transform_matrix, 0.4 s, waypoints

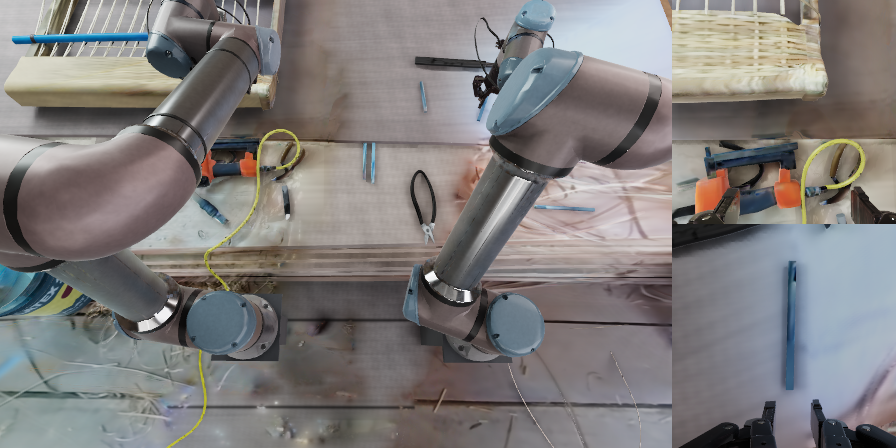R 640 -386 104, 0 -5 -100, -38 -92 5, 31. L 569 331 250, 2 0 -100, -4 -100 -1, 87. Camera -35 57 999, 32 1 -95, 1 -100 0
right matrix: 0.925 -0.379 0.002 0.640 -0.379 -0.924 -0.051 -0.386 0.021 0.047 -0.999 0.104; gripper: 0.031
left matrix: 0.999 -0.041 0.023 0.569 -0.041 -0.999 0.004 0.331 0.023 -0.005 -1.000 0.250; gripper: 0.087

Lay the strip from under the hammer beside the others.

right matrix: 0.925 -0.379 -0.002 0.710 -0.379 -0.924 -0.050 -0.416 0.017 0.047 -0.999 0.063
left matrix: 0.999 -0.041 0.024 0.569 -0.041 -0.999 0.005 0.331 0.023 -0.006 -1.000 0.250
